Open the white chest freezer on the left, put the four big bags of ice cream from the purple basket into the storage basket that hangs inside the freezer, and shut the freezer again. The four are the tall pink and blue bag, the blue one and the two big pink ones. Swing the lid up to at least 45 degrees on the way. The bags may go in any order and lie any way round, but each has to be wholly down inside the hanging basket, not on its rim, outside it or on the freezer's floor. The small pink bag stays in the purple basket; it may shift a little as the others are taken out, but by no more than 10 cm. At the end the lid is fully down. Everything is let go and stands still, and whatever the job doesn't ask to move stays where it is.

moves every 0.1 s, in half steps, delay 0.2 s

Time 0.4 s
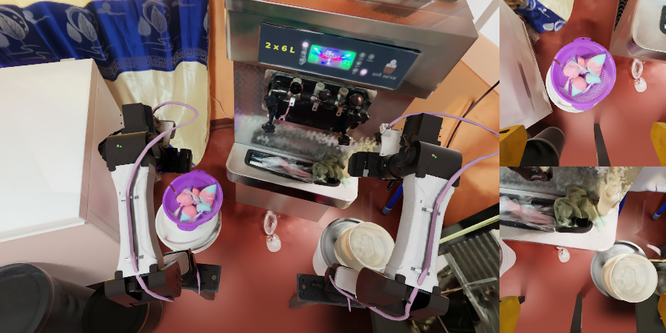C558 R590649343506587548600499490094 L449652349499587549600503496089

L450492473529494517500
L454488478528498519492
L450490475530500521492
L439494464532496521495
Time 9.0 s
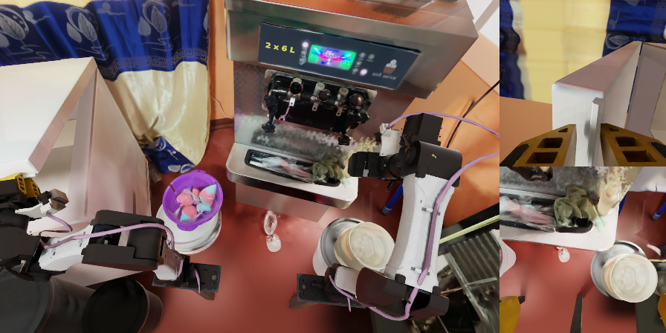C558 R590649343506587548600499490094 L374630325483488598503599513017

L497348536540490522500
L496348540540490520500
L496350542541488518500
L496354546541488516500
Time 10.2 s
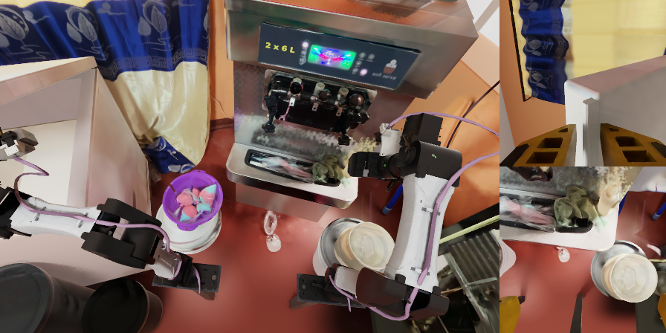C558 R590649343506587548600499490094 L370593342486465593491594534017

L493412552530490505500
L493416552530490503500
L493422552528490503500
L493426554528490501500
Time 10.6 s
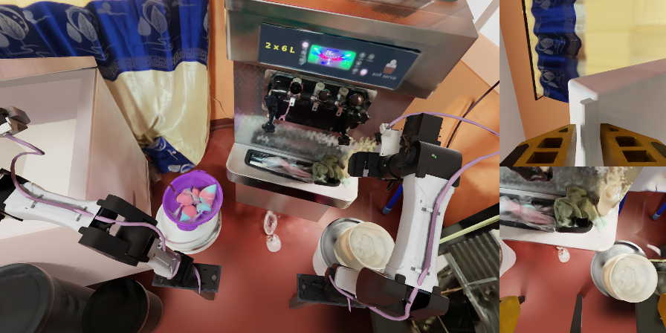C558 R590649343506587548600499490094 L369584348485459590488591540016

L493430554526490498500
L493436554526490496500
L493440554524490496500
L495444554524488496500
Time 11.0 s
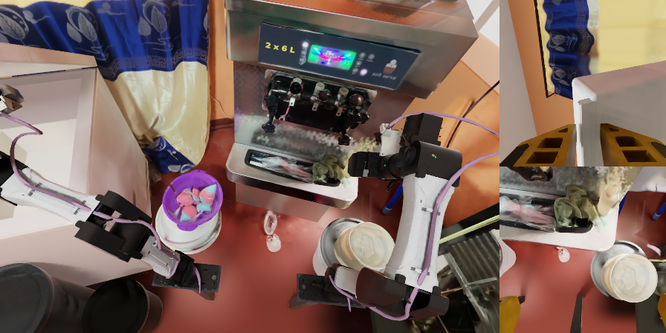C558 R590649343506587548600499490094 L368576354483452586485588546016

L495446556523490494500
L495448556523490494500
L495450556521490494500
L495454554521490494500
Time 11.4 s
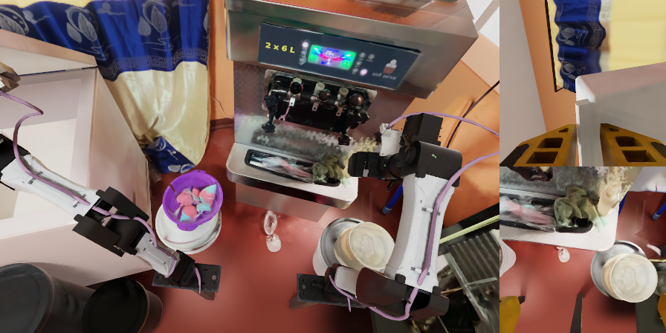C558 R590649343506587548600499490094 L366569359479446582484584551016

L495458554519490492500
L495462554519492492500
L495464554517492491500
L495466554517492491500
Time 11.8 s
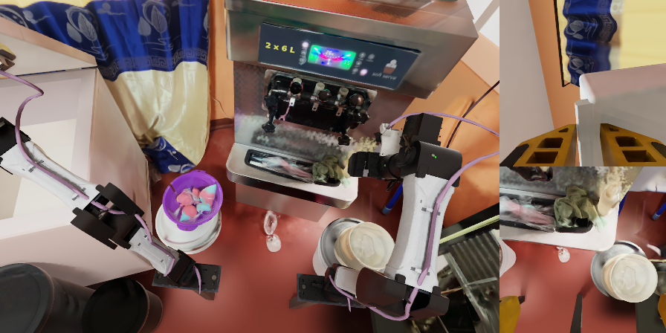C558 R590649343506587548600499490094 L365563364476442578482581555016

L495468554515492491500
L495470552515492491500
L495472552515492489500
L498484542513494491500
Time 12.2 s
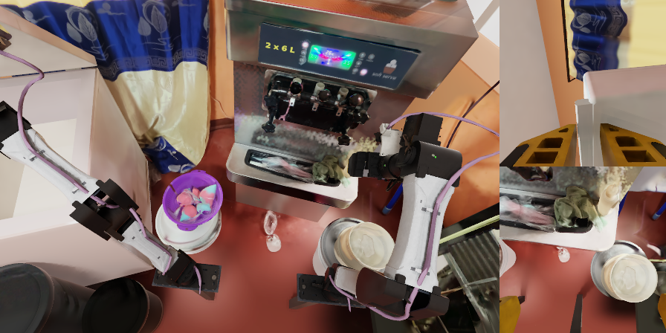C558 R590649343506587548600499490094 L364557369473438573481578559016

L501496532509496491500
L502504524505498492500
L504504522505500494500
L504504522505500494500
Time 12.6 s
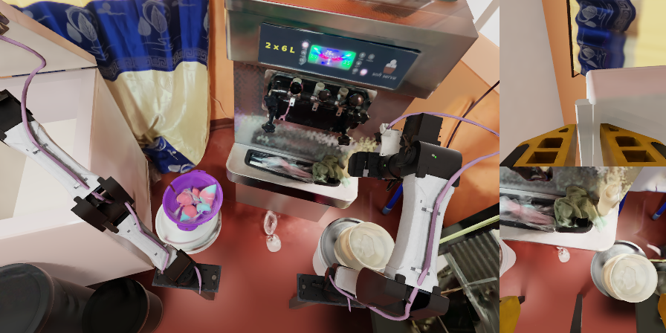C558 R590649343506587548600499490094 L363553373469435570480576562016

L504504522505500494500
L504504522505500494500
L504504522505500494500
L504504522505500494500
L504504522505500494500
L504504522505500494500
L504504522505500494500
L504504522505500494500
L529520515497500490500
L552534505489502483500
L564540500486502481500
L578548503477508484500
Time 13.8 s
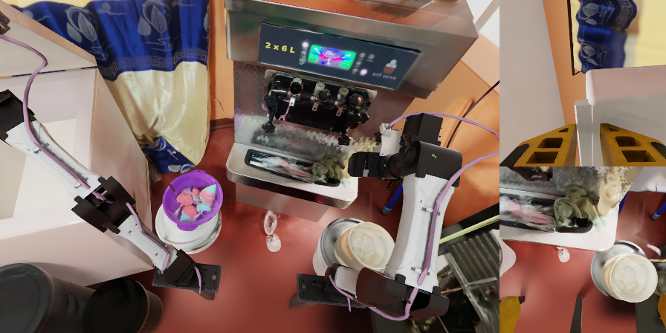C558 R590649343506587548600499490094 L364554372466436569481576562016

L576554501477508486500
L575564497473508484500
L551548491481502486500
L543548486483500486500
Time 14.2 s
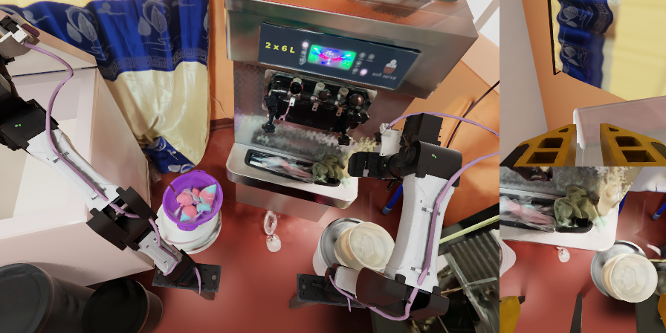C558 R590649343506587548600499490094 L376562372463448577491584553016

L539558489481498486500
L541580496476498482500
L533562495481498486500
L528562497483498486508
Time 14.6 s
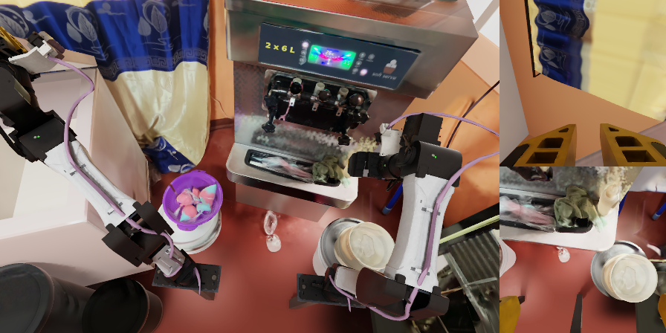C558 R590649343506587548600499490094 L383569370462457582498589545016

L522570498481496484508
L524588504478498482505
L516568501483496486500
L514568499483494486505
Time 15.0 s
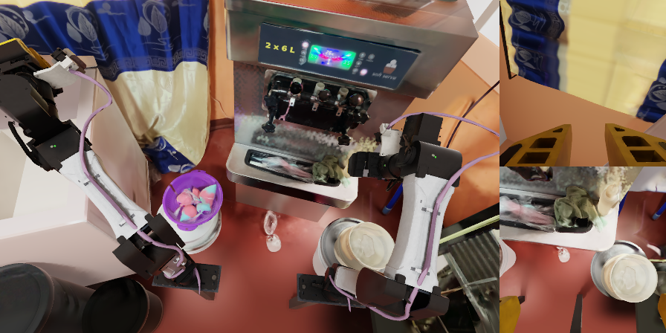C558 R590649343506587548600499490094 L391582371462472588508594533023

L514570499483494486505
L520584500479494484500
L514564497485494489500
L514566497483494488506
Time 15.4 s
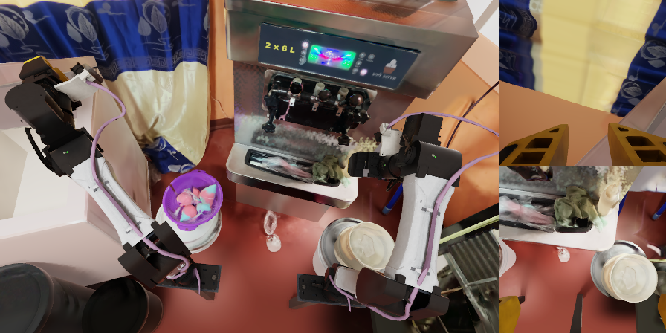C558 R590649343506587548600499490094 L395594373462485591516596522028

L514570497483492488506
L520584498479494486500
L514566497483494488500
L512566497483494488505
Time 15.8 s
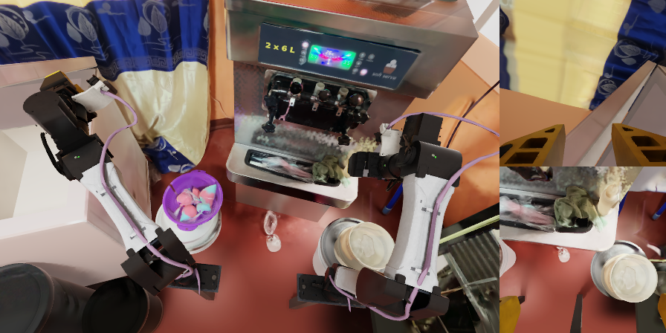C558 R590649343506587548600499490094 L398604373462496592522596514033

L514570497483494488505
L522584500479494486500
L516566497483494490500
L514564497483494490506
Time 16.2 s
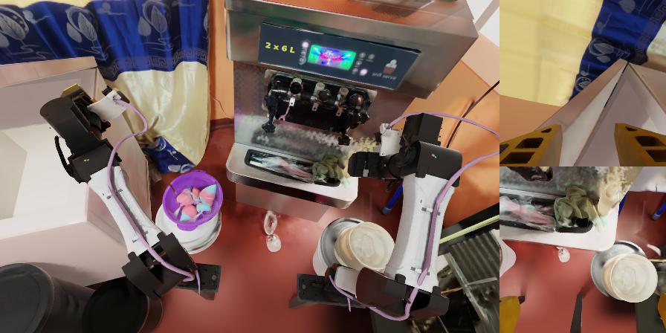C558 R590649343506587548600499490094 L402615374463509593530595503037

L514570497483494490506
L520582498481496488500
L516566497485496491500
L514564497485494491505
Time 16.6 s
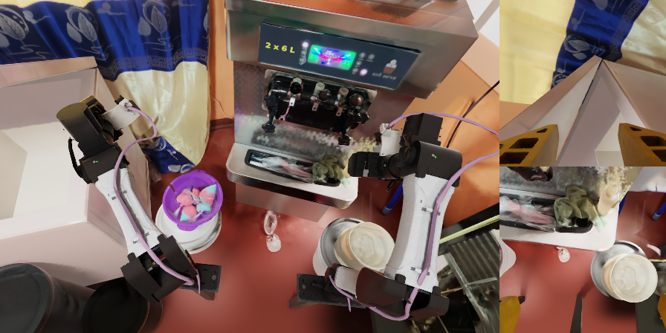C558 R590649343506587548600499490094 L406629375465523591538592491042

L516566499483494488505
L520580502481496486500
L514566499485494489500
L512570499483494486506
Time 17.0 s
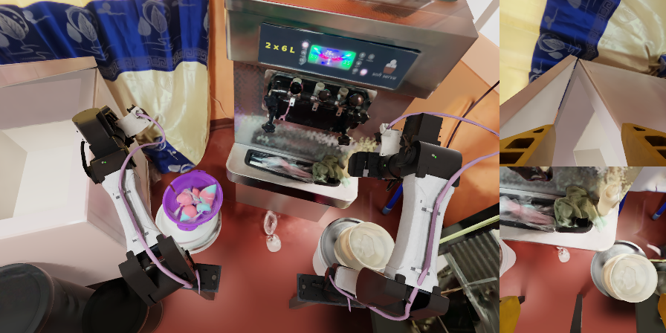C558 R590649343506587548600499490094 L411640376468534588543588481047

L514576501481494484506
L518590506480496482500
L512582505481494486500
L512586505479494484505
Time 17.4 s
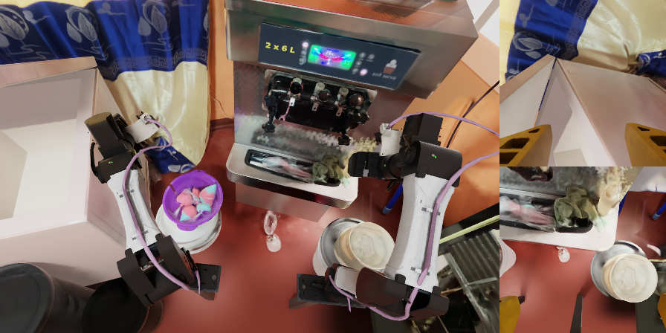C558 R590649343506587548600499490094 L414648376471543586547584474052

L514584505479494484505
L518594506477496484500
L514582503481494486500
L514584503479494486506
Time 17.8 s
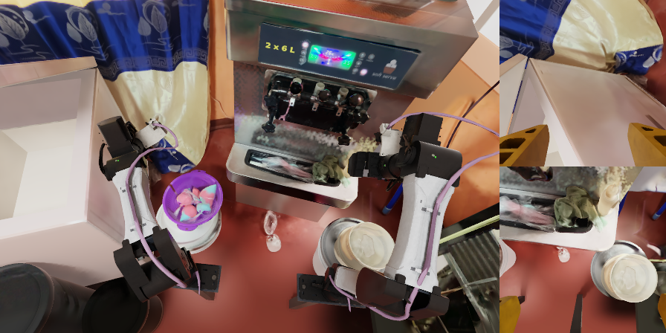C558 R590649343506587548600499490094 L418660377476554581553577465056

L516584505479494486506
L519594508477496484500
L516584503481496486500
L516584501479494486505
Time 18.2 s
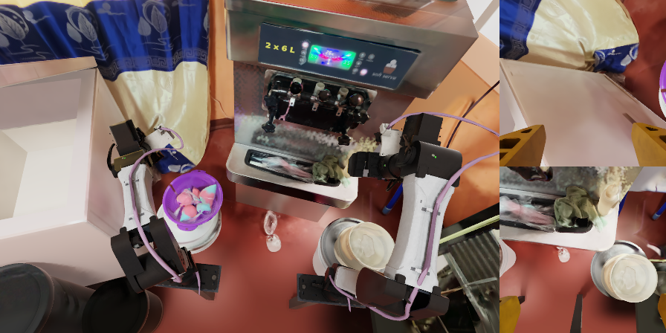C558 R590649343506587548600499490094 L422673379482565574559567455062

L518582502481496486505
L522592506477496484500
L516582501481496486500
L518582504481496486506
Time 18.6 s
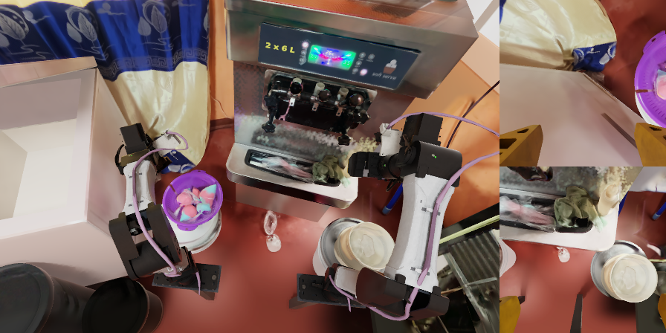C558 R590649343506587548600499490094 L426683379487572568563559449066

L522582502481498486506
L528592506477498484500
L522578504481498486500
L524578504483498484506
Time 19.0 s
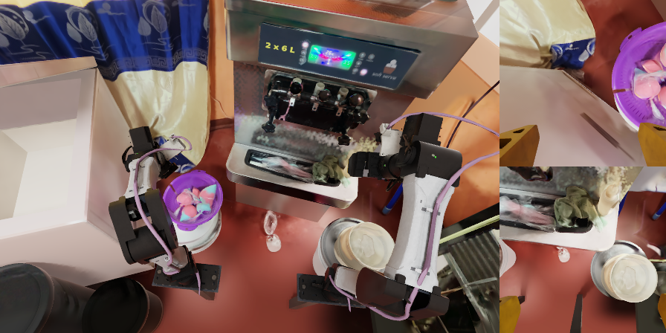C558 R590649343506587548600499490094 L429697380493581558567547442071

L526576506483498484506
L531590509482500482500
L525574510483500484500
L523568512485500485505
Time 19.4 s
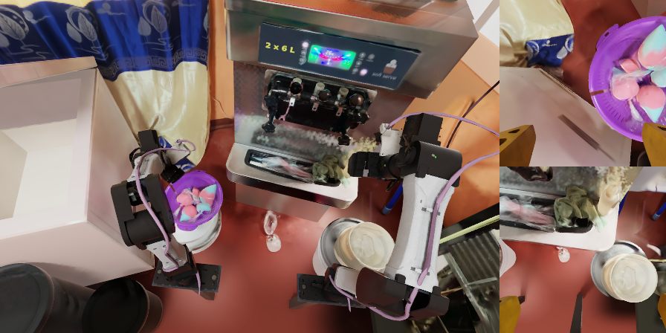C558 R590649343506587548600499490094 L433709380500588548569535437076

L522564518487500485505
L528574523485500483500
L524564518487500487500
L525566514487500487500
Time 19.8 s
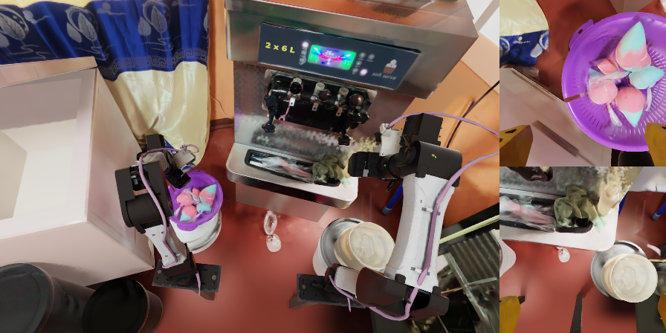C558 R590649343506587548600499490094 L437722380508592538571522433081

L525566516487500485500
L528578519484500482500
L525566514485500485500
L529568509483500484505
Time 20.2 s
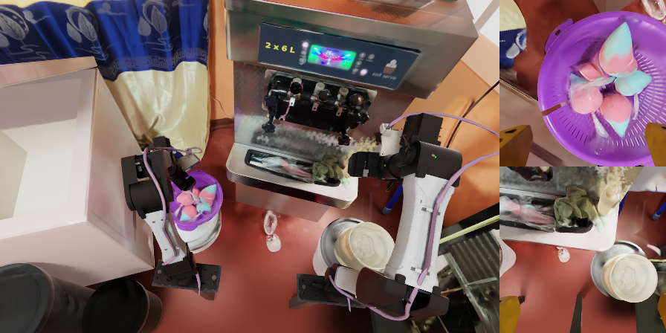C558 R590649343506587548600499490094 L441733381515595529571510431081

L531568509483500484505
L534576507480500482500
L532574497479500484500
L527564490479500484500
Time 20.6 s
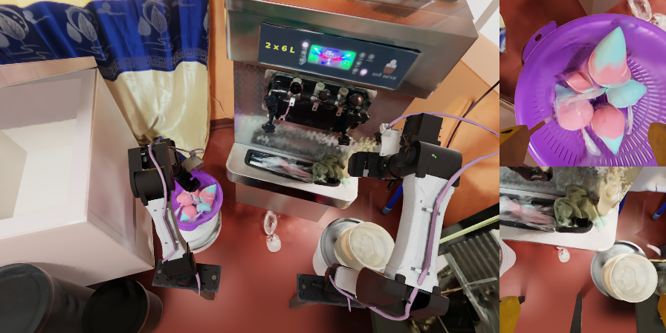C558 R590649343506587548600499490094 L444743384521595522571500430085

L523550492483500486500
L521542494485500489500
L521538492487500491500
L521536488487500491500
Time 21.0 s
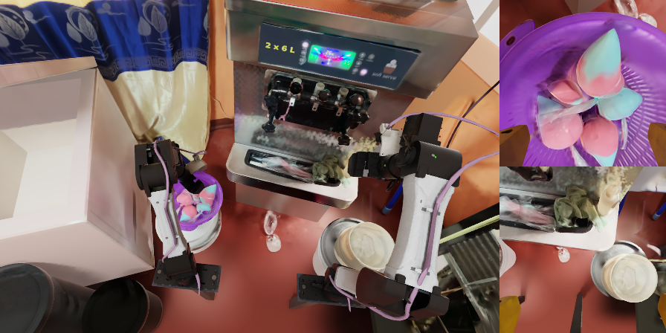C558 R590649343506587548600499490094 L447752385527595515570491429085

L519534486487500491500
L515532487487498493500
L515530485487498493500
L515530485487498493500
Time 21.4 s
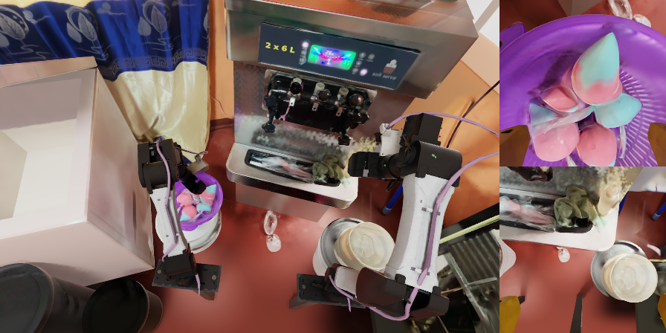C558 R590649343506587548600499490094 L449756385530595512570487429085

L515528485489500493500
L513522485490500495500
L512518483490500495500
L509514485492500495500
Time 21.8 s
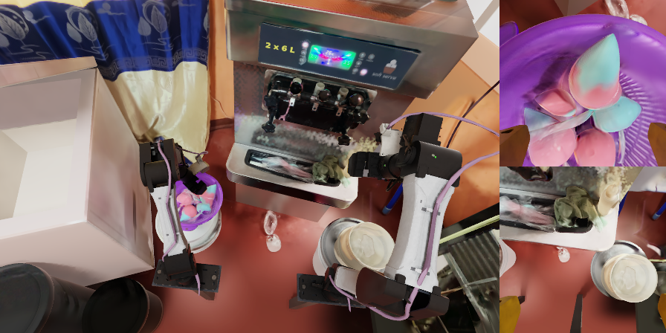C558 R590649343506587548600499490094 L450758385531594509569484430085

L509514485492500495500
L509516485492500497500
L507514489494500497500
L505510490
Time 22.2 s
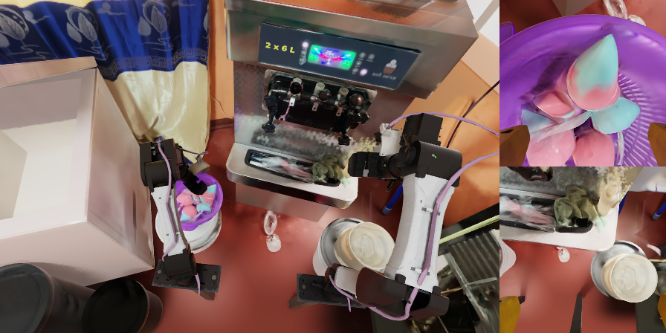C558 R590649343506587548600499490094 L450758385532594509569483430085

L502502496
hold
hold
L504520498509504495506
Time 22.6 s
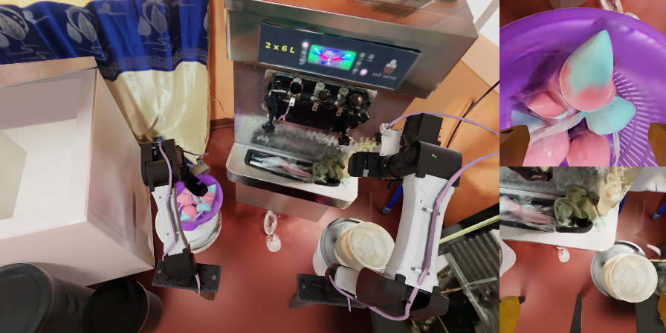C558 R590649343506587548600499490094 L451760384533594506569480430085

L506540497517508487506
L514566497519510486506
L522582496519512488500
L526580506517508491500
L527572516514506495500
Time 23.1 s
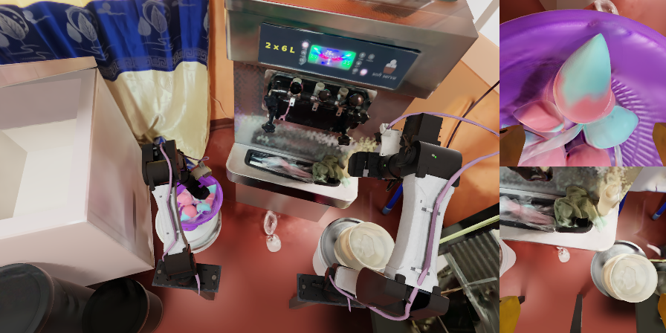C558 R590649343506587548600499490094 L453764383538592509567480428091

L524556522512504499500
L524546526512504501500
L520534528512502501500
L514530527510500501500
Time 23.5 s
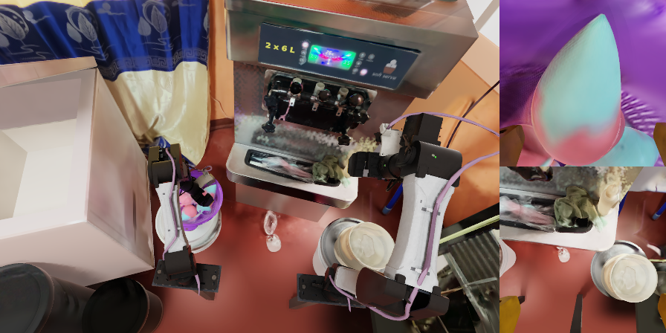C558 R590649343506587548600499490094 L457779382541590510564479426093

L504520520508498501500
L501510514
L499502508
L499500508
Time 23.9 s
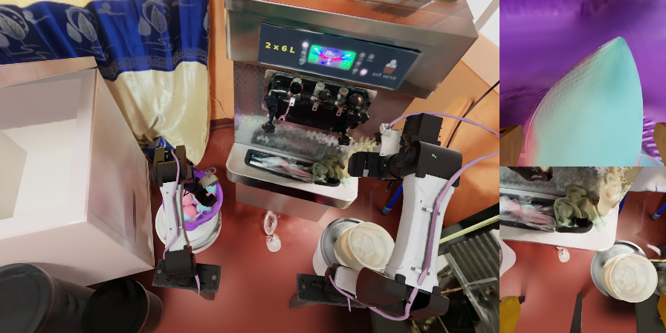C558 R590649343506587548600499490094 L460783384541590512563481425093

L499500506
L500500504
L500500502502500500460
L500500500500500500460
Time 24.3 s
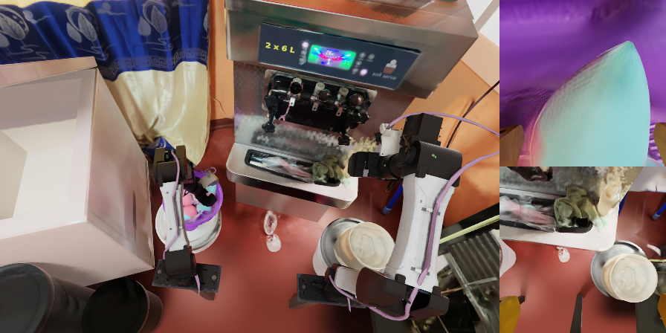C558 R590649343506587548600499490094 L460783385541590514564482425093

L500500498500500500460
L500500498500500500460
L500502496500500500460
L500502496500500500460
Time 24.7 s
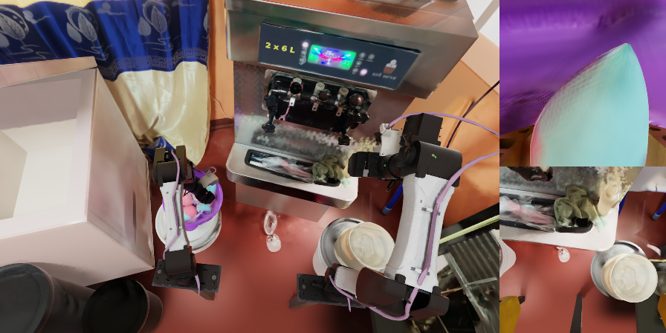C558 R590649343506587548600499490094 L460783386541590515564483425064

L495480493
L491460493
L485432491
L480404500
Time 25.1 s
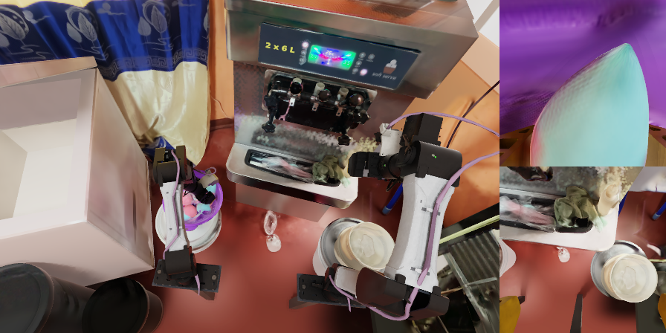C558 R590649343506587548600499490094 L460783385541590515564483425064

L465364511506498501490
L455342514508494501490
L447332505510486499490
L446334497510478497490
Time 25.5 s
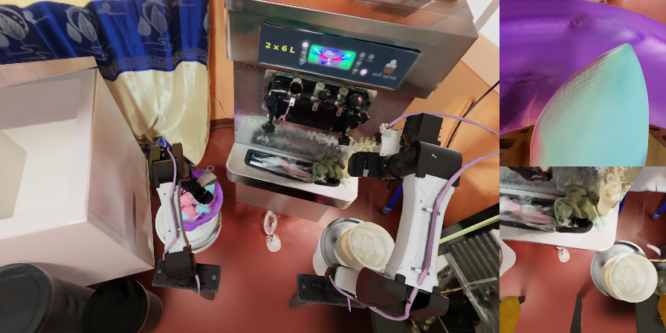C558 R590649343506587548600499490094 L458772382542590513565481426064

L445340485509470495490
L445346483509466493490
L445346483509462491490
L445344483509460491490
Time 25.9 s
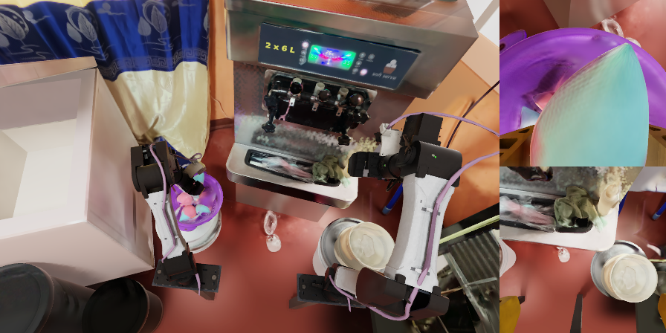C558 R590649343506587548600499490094 L449749382540589523573484433064

L445342483509460489490
L448342479509458489490
L448346475507458489490
L450344475507458489490
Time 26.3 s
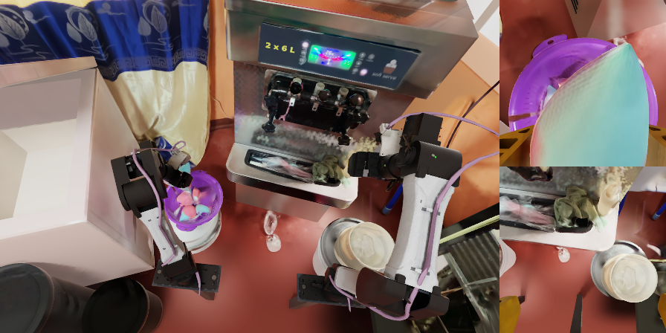C558 R590649343506587548600499490094 L441730380537587534583485447064

L449346481509460489490
L449344487511462491490
L466382493510474495490
L484424495508486497490
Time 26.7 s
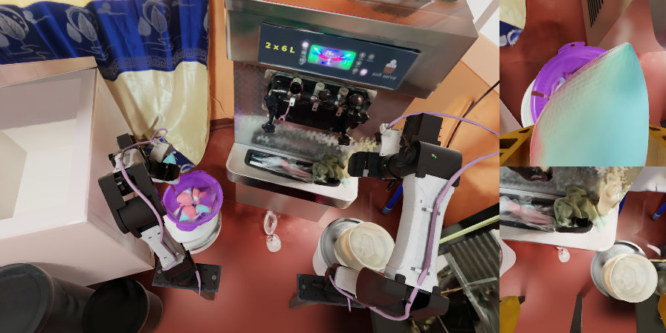C558 R590649343506587548600499490094 L431707376531584544593482468064

L500458496504494496490
L500468500
L498468504508498501490
L495466508508498503490
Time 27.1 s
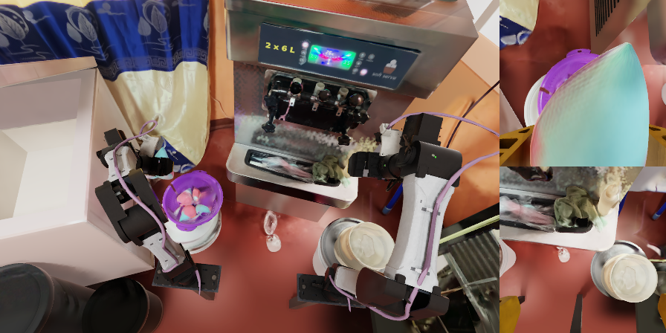C558 R590649343506587548600499490094 L428699375530583547595480476064

L493466507510500505490
L493470507510500505490
L493478505508500505490
L496490504
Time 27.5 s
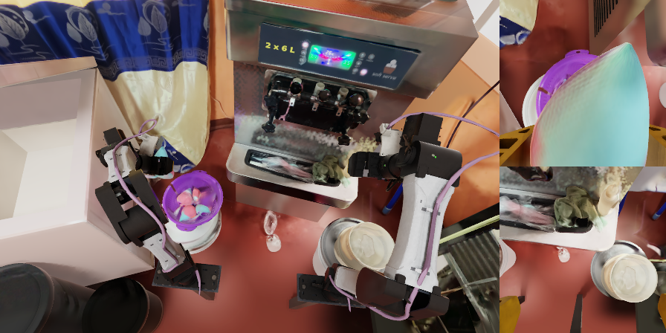C558 R590649343506587548600499490094 L428697375530582548595480476064

L496500502
hold
hold
hold
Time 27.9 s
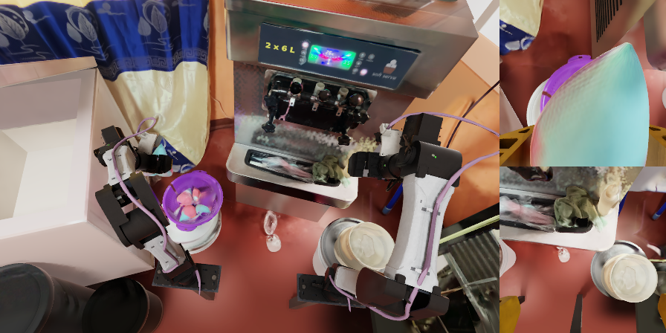C558 R590649343506587548600499490094 L428695375529581551595481476064

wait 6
L480468494500490498490
L463432487502478496490
L434402478507466493490
L420388469509458491490
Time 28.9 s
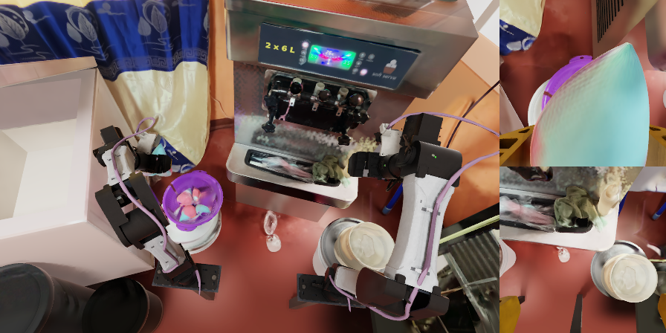C558 R590649343506587548600499490094 L426693375528581551596482477064

L423410465507460489490
L433438464503466486490
L443460467501472484490
L468478477499482486490
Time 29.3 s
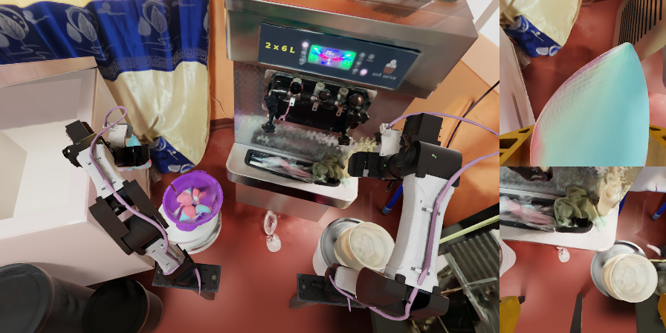C558 R590649343506587548600499490094 L410678372515577562599483497064

L459488482501482486490
L449500481501480486490
L432502480503476484490
L443504485501482486490
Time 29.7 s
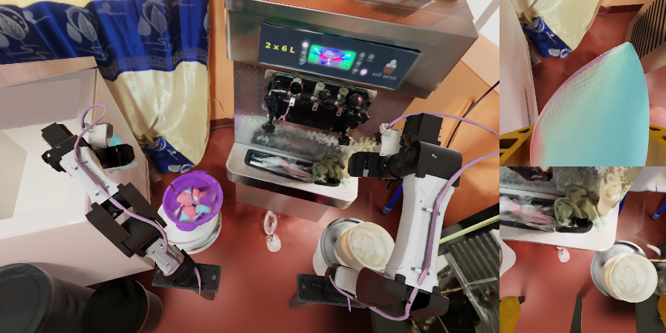C558 R590649343506587548600499490094 L403673368510576565598481507064

L445506487501484488490
L443504489503484488490
L429506484505480486490
L445508487503482488490
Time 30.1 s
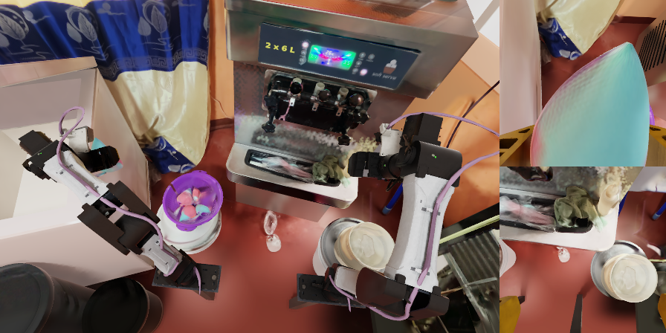C558 R590649343506587548600499490094 L390672364504574567596478518064

L443510487503482488490
L439506488505482488490
L421502487507480491490
L437506488505482490490
